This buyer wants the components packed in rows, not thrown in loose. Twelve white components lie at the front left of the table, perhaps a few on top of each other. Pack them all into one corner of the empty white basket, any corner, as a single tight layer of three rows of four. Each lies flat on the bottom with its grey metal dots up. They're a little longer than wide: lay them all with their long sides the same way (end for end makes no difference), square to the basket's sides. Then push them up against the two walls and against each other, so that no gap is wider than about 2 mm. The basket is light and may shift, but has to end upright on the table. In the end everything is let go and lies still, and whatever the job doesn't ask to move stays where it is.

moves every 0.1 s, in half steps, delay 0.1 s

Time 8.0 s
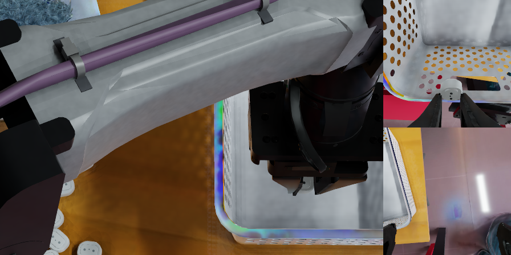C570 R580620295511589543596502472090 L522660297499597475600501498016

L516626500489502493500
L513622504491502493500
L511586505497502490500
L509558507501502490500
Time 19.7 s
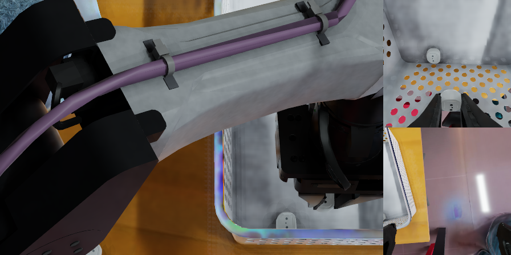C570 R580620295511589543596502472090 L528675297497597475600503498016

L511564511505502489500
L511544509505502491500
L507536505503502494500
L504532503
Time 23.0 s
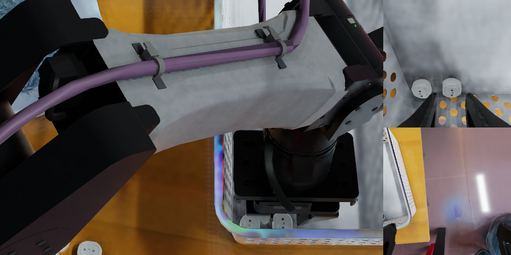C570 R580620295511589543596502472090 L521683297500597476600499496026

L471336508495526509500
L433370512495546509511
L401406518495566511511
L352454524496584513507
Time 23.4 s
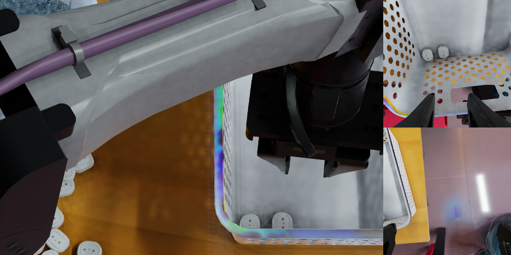C570 R580620295511589543596502472090 L521659302501598479598495482032

L331478533498596512500
L317494533497604510500
L319498535497608508500
L343512538499604506500
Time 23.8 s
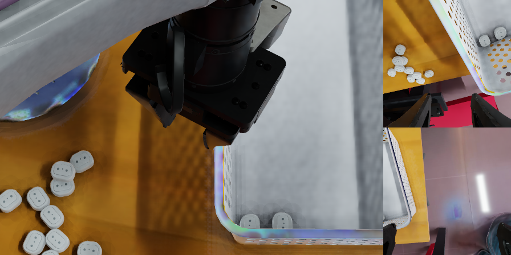C570 R580620295511589543596502472090 L496655308489598482584499445036

L364526539503602506500
L407566534504578501500
L439602532506554499500
L483628522504530498500
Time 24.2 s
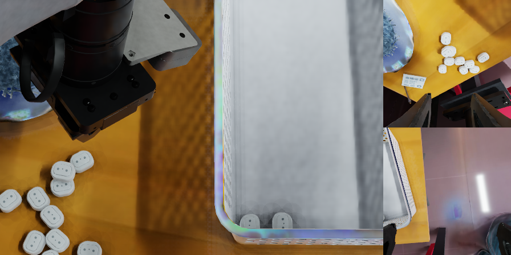C570 R580620295511589543596502472090 L474660311480597487556501417036

L510640519504516498500
L522612513502508498500
L519590506498504500500
L517550506
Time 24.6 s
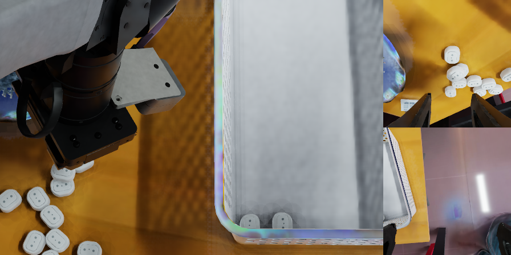C570 R580620295511589543596502472090 L471678311478597488549500413036

L512530502
L508520499
L503518496
L501516492494502503500
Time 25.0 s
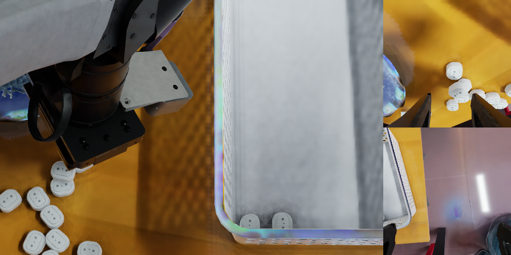C570 R580620295511589543596502472090 L473681313480597490548501413036

L501516490494502503500
L501514492494502503500
L501510494
L502504498
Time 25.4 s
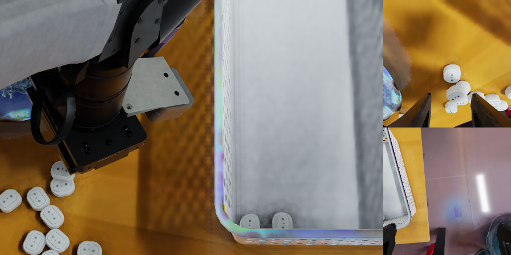C570 R580620295511589543596502472090 L473683312478597489548500412036

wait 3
L502510500
L504522501502500498500
L502530502
L502530500
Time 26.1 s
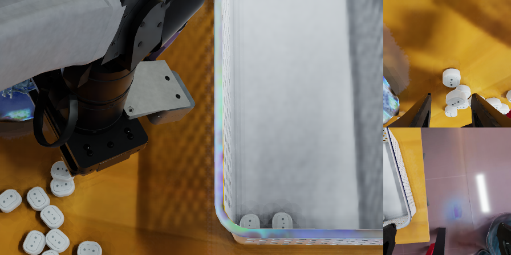C570 R580620295511589543596502472090 L473685312478597489547500412036

L502528504
L502526504
L502524504
L502524502500498500500
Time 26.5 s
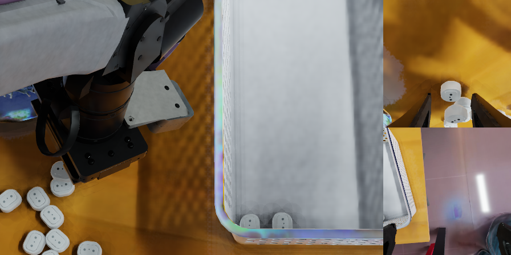C570 R580620295511589543596502472090 L473689312478597489547500412036

L502516502
L500508500
hold
hold
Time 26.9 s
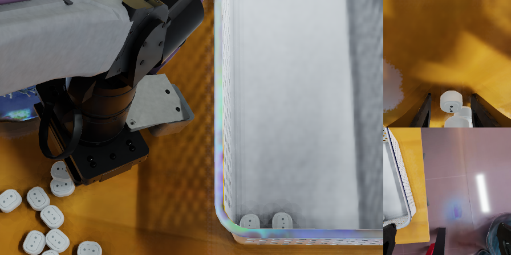C570 R580620295511589543596502472090 L473691312478597488547500412036

L500500500500500500474
L500500500500500500474
L500500500500500500485
L500500500500498500495
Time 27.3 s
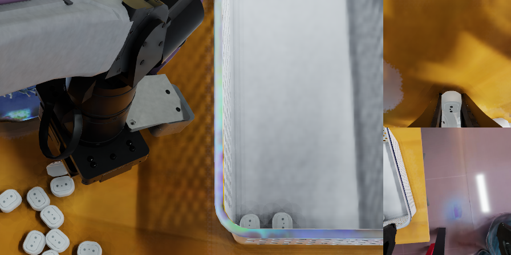C570 R580620295511589543596502472090 L473691312478597488547500412016

L500500500500498500495
L500500500500500500495
L498482496500500502505
L495462495498498502500
L494418485495482505500
